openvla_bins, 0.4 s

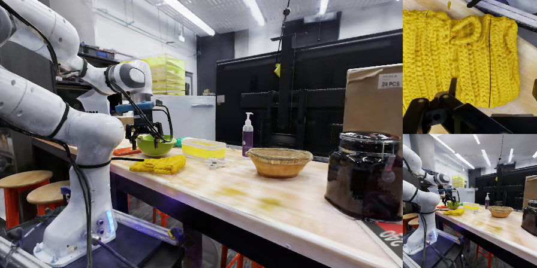R -225 62 787, 7 100 -1, -98 7 16, 88. Camera 235, 0 -99 -13

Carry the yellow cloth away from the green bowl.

127 129 127 127 127 127 255
